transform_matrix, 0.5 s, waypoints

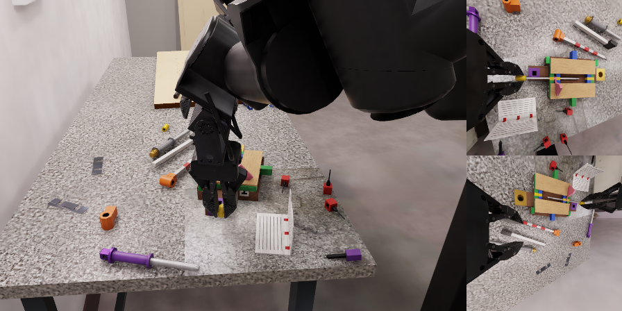R 511 -149 94, 20 49 -85, 98 -3 21, 49. L 375 162 43, 1 -26 -97, -100 -4 0, 14. Camera 242 755 499, 16 -86 -48, -98 -18 0
right matrix: -0.074 0.977 0.199 0.511 0.872 -0.033 0.489 -0.149 0.484 0.210 -0.849 0.094; gripper: 0.049
left matrix: 0.033 -0.999 0.011 0.375 -0.965 -0.035 -0.261 0.162 0.261 -0.002 -0.965 0.043; gripper: 0.014

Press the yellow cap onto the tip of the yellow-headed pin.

right matrix: -0.057 0.959 0.276 0.561 0.952 -0.032 0.306 -0.199 0.302 0.280 -0.911 0.087; gripper: 0.045
left matrix: 0.029 -1.000 0.012 0.376 -0.964 -0.031 -0.264 0.138 0.264 -0.004 -0.964 0.042; gripper: 0.000
